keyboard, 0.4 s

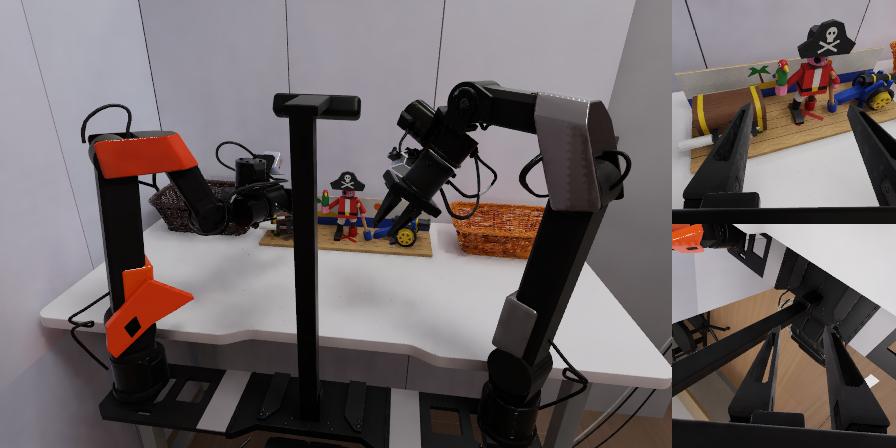R 85 300 664, -58 82 1, 81 57 18, 31. L -87 329 915, 45 12 89, 90 -6 -44, 70. Camera 520, 0 41 91, 100 -1 0

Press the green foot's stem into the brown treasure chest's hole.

L> d1 r4 s3 i2
